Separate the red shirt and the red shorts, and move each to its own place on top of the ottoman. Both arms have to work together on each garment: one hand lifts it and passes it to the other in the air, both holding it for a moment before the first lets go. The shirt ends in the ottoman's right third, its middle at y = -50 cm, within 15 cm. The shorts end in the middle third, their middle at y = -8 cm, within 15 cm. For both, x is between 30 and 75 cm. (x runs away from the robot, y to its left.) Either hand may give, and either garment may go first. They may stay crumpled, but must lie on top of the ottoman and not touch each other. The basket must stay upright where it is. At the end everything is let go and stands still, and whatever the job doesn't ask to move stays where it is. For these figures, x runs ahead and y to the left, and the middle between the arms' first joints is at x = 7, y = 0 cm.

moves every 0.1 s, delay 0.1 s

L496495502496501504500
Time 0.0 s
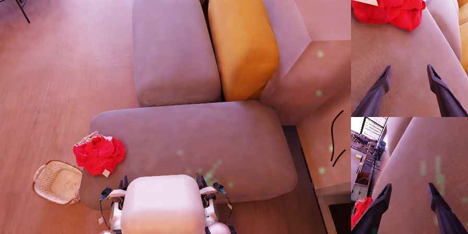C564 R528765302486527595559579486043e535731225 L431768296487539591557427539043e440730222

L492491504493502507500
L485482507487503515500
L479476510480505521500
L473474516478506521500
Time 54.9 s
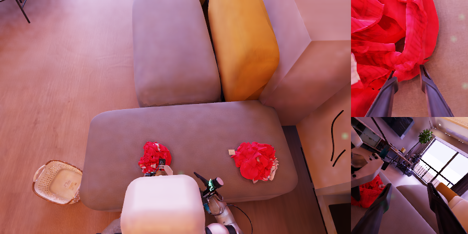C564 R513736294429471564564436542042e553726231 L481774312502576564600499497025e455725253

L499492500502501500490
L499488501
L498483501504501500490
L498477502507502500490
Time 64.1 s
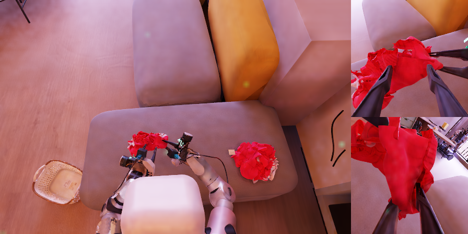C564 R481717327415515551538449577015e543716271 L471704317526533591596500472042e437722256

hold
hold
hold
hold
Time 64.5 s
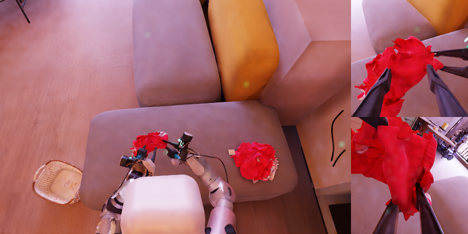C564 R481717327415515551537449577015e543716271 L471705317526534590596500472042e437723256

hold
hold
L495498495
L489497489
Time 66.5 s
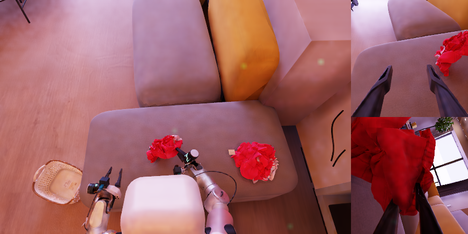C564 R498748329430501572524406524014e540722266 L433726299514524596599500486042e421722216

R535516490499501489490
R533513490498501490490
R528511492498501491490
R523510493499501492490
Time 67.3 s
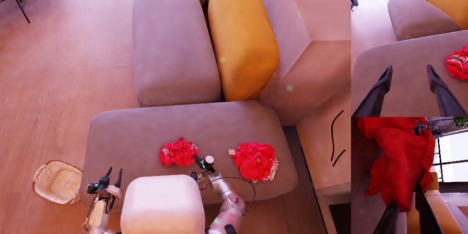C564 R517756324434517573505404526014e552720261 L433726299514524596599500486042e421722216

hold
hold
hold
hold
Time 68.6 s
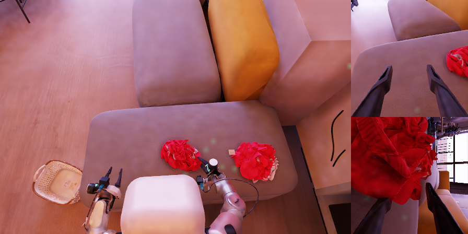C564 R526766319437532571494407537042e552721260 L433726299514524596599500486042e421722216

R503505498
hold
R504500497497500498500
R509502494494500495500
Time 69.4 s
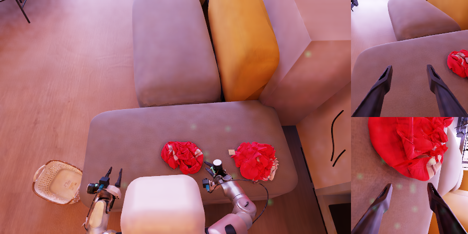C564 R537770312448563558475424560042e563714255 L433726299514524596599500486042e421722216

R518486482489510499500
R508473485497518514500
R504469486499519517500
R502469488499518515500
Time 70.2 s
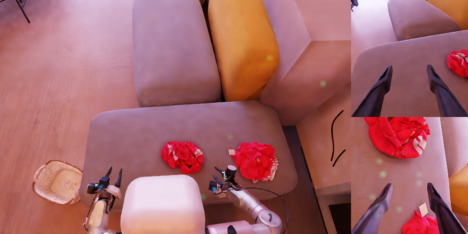C564 R542753303455559567515431571042e576701246 L433726299514524596599500486042e421722216

hold
hold
hold
hold
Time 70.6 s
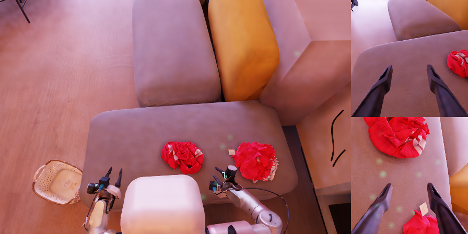C564 R542753303455559567515431571042e576700245 L433726299514524596599500486042e421722216

hold
hold
hold
hold
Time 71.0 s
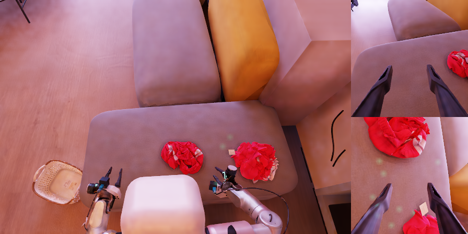C564 R542753303455559567515431571042e576700245 L433726299514524596599500486042e421722216

hold
hold
hold
hold
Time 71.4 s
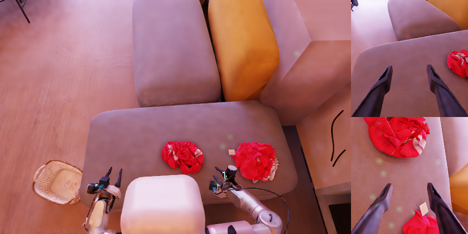C564 R542753303455559567515431571042e576700245 L433726299514524596599500486042e421722216

done
